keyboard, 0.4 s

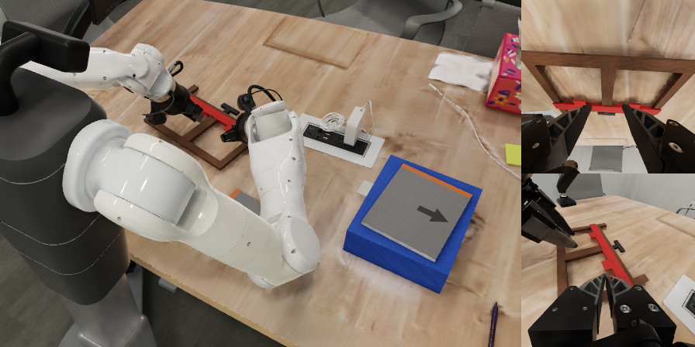R -54 932 988, -35 65 68, 89 0 46, 0. L -178 932 1050, 33 86 38, -79 4 61, 50. Camera 1009, 0 74 67, 100 0 0

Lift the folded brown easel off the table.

L> d2 f3 s1 i1 e2 j1 x1
